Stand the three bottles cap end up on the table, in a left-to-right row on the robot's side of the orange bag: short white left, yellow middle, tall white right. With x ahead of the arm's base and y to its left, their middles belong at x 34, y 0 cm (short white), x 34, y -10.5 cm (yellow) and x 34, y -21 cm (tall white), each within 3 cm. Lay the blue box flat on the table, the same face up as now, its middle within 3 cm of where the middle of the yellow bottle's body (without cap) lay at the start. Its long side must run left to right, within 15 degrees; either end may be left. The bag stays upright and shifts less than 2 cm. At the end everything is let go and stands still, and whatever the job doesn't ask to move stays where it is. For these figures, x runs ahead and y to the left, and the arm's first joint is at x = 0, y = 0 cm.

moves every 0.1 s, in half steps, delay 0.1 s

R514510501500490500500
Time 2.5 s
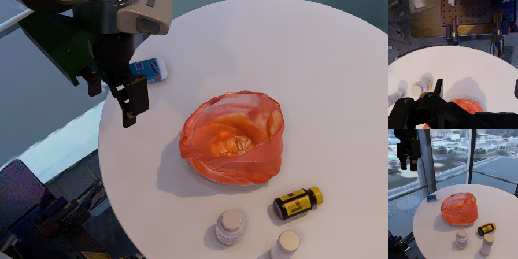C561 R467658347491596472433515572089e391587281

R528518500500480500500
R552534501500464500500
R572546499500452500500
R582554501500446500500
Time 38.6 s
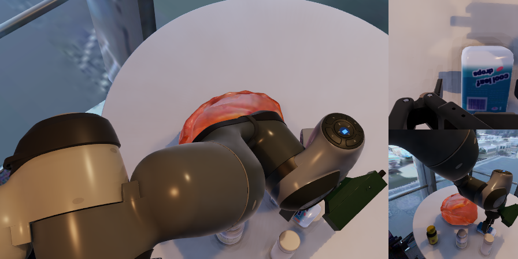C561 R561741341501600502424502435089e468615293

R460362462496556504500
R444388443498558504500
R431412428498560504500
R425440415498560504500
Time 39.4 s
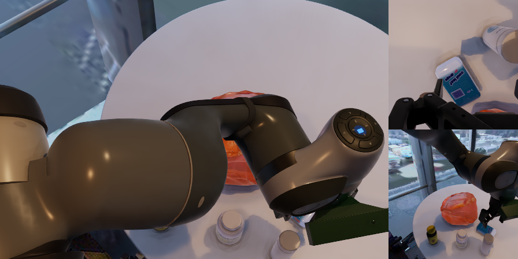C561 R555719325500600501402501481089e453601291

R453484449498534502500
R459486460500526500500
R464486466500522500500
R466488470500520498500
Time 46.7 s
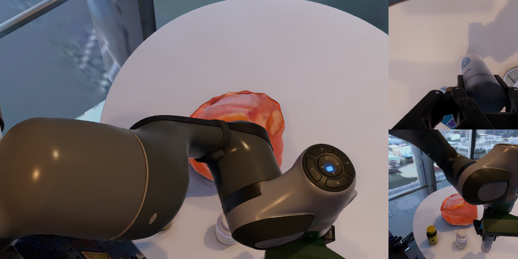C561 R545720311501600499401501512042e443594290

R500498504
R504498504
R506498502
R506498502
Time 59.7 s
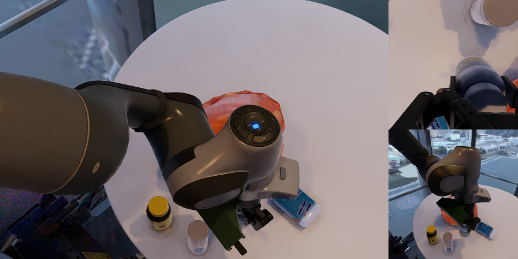C561 R523722328502600500438501579059e430589296

R480484499
R480484501
R484484499
R488484497
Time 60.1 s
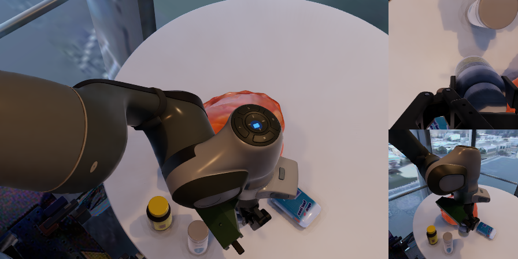C561 R522721329500600500439500580059e429589297

R492490495
R494496492
R496502494
R498504496
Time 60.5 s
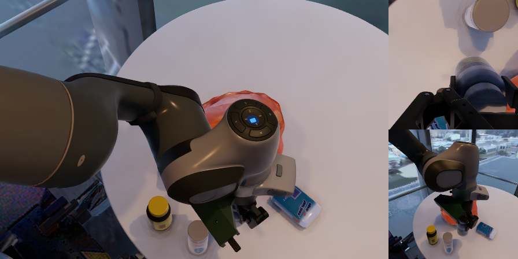C561 R520720328500600499440501580059e427588297

R502504500
R504502502
R504502504
R504502504
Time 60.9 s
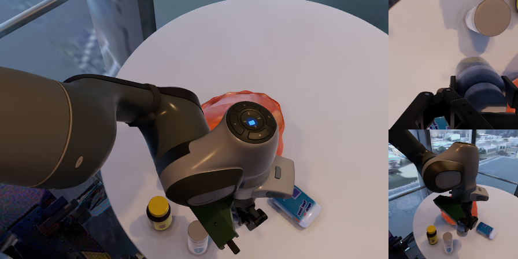C561 R520720328500600499439501579059e426588297

R504502504
R504502504
R504502504
R504502504
R501476512502506500490
R497450522502514500490
R476414534500522500490
R454384541498528500490
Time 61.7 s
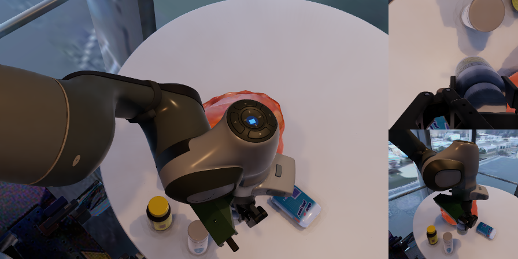C561 R520718330500600501442499581059e424587298

R421378543496532500490
R396384543494532498490
R386416533494528498490
R383446521492524499490
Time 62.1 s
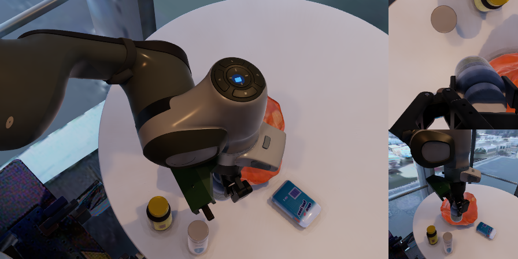C561 R512702338499600503453497588059e410586302

R385478513494522498490
R390498511494520498490
R394514511496520498490
R399524512496518498490
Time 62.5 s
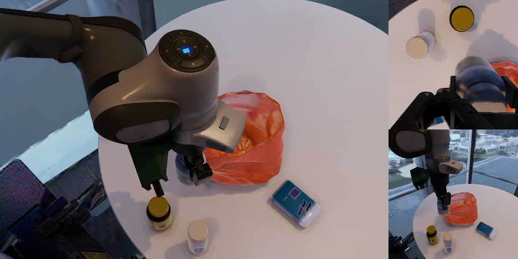C561 R496699343500600502460498592059e393587304

R405534514496518498490e427516487
R413542513496516498490e439514484
R423550517496514496490
R429558518498514496490
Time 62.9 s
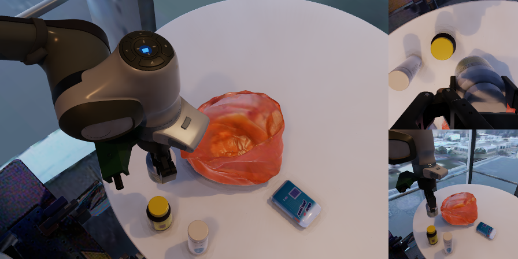C561 R482705347498600501466499594059e384588303

R435564518498512496490
R441568518498512496490
R447574517498510496490
R453580521500508496490
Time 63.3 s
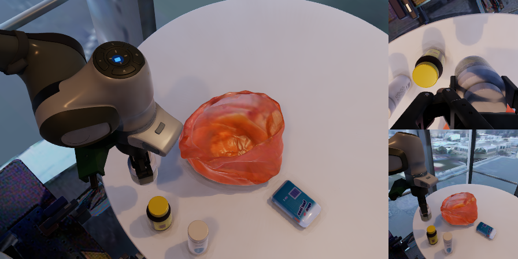C561 R471716350499600500470500595059e382589303

R461584520500508498490
R469582520500506500490
R477568517500506502490
R485558517502506504490
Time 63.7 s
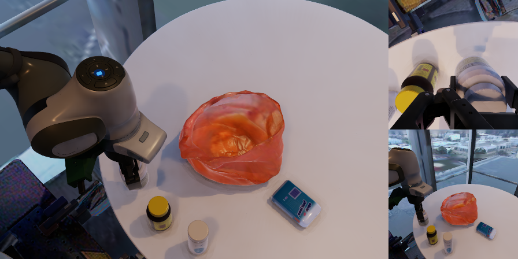C561 R466727352502600499471501596059e387588305

R493550512
R499544510
R499536508
R498530506
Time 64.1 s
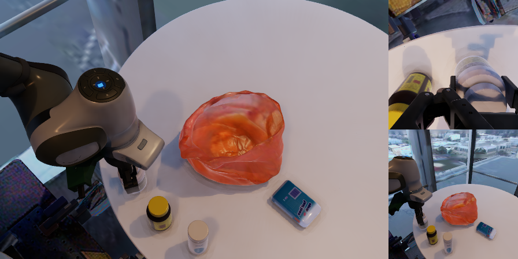C561 R465733352500600501473499596059e395587306

R498526506
R500526506
R500522504
R498520504
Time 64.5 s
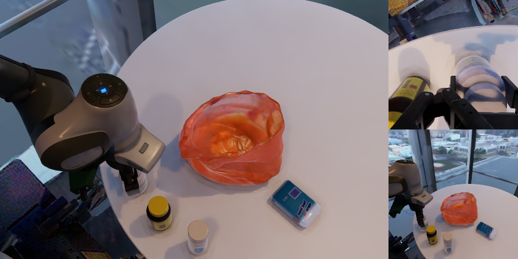C561 R466737353500600501473499596059e401586307

R498518504
R498514504
R498510504
R500508504
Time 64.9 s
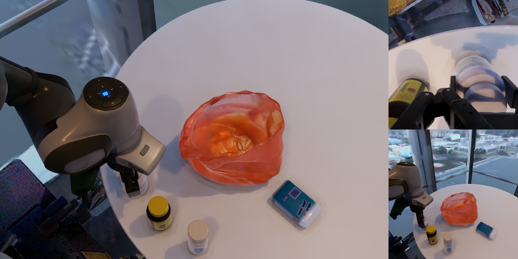C561 R465738353500600501473499596059e404586308

R500506504
R500504504498500498530
R498504504498500498530
R500502504500500500530
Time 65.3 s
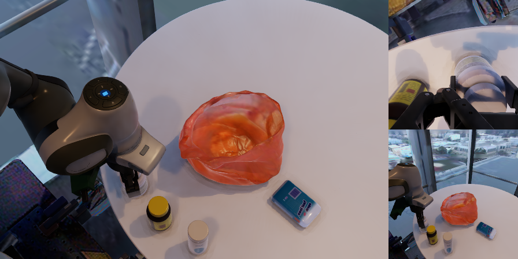C561 R465739353500600500473500596063e405586308

R500502502500500500522
R500500502500500500513
R500500502500500500505
hold
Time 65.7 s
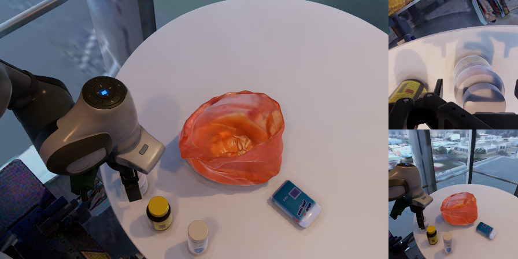C561 R465739353501600500473500596089e405586308

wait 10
R500472500
R500446500
R498400498
R500362496
R500358494
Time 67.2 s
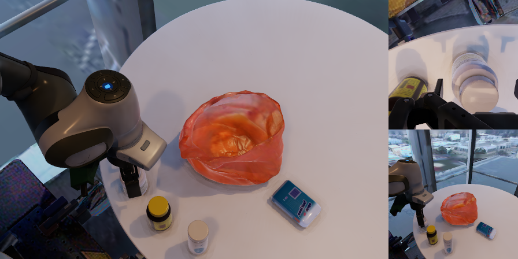C561 R466734354498600500475500597089e399587306

R496370494500496494500
R490412493
R486450493
R486476495
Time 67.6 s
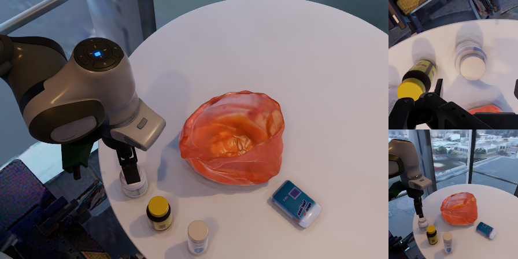C561 R467716354502600497474503597089e380589302

R486490497504498506500
R490496497504498504500
R492498499
R494500498
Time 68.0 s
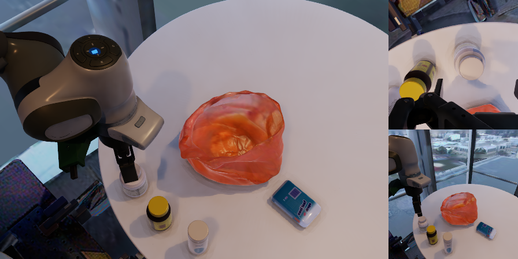C561 R466715353500600499474501596089e377590301

R496500498
hold
hold
hold
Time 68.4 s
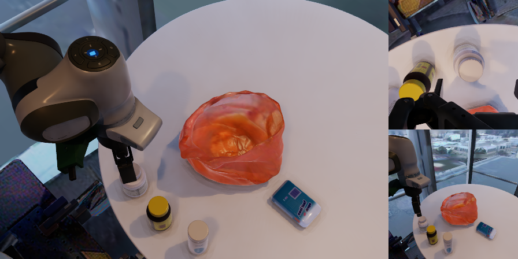C561 R465715353500600500473500596089e376590301

hold
hold
hold
hold
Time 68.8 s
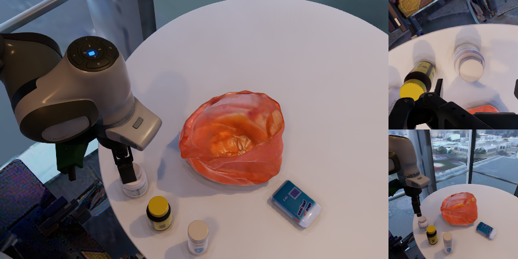C561 R465715353501600500473501596089e376591301

hold
hold
hold
hold
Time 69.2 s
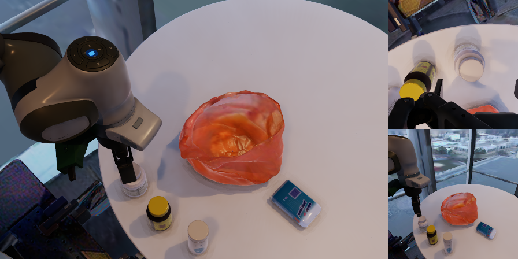C561 R465715353501600500473501596089e376591301

hold
hold
hold
hold
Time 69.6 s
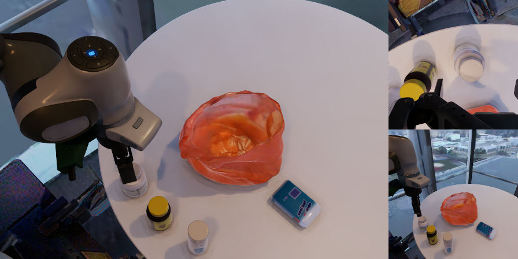C561 R465715353501600500473501596089e376591301

done
